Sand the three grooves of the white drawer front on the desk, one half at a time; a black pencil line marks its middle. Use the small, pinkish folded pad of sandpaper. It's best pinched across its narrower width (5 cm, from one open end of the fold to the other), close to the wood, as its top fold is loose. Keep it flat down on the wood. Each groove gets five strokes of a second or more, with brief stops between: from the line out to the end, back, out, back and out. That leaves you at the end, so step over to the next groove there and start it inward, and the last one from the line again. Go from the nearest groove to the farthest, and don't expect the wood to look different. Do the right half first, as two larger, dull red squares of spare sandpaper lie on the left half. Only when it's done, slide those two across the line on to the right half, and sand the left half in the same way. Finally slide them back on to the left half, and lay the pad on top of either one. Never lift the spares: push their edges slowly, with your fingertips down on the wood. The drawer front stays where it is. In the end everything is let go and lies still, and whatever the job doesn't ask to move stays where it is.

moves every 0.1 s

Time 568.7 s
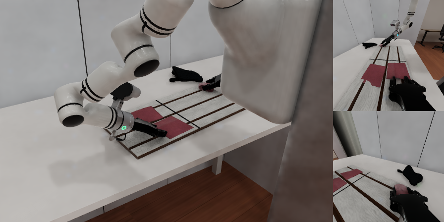C530 R540638536421553532538500593048e593543498 L496638457559556557569500428040e485557406

L513500510
L513500510
L513500510
L513500510
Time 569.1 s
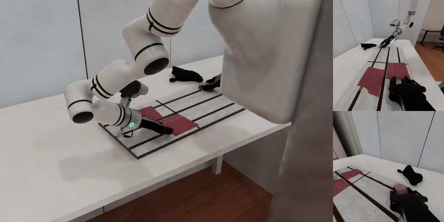C530 R540638536421553532538500593048e593543498 L501638461560556557569500428040e491557410

L513500510
L512500510
L512500510e506496510
L512501508
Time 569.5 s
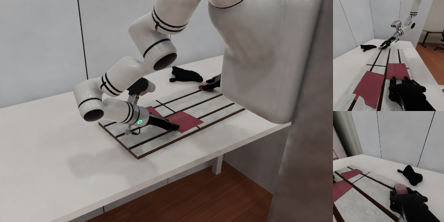C530 R540638536421553532538500593048e593543498 L506638465559555559570500429040e494555414

L512502507
L511501508
L511501508
L510501508
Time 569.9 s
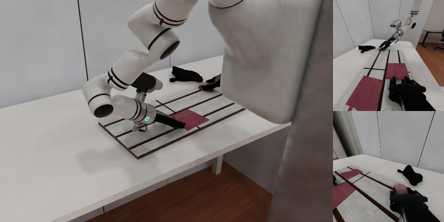C530 R540638536421553532538500593048e593543498 L511638469560555558570500428040e495552419

L510501508
L511501508
L511501508
L510501507
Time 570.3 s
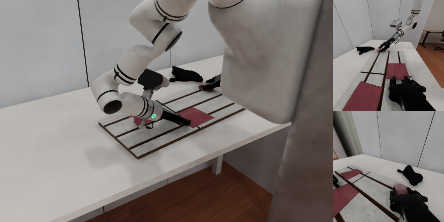C530 R540638536421553532538500593048e593543498 L516638473560556558570500428040e496549423

L510502507
L511501508
L510501508
L510501508
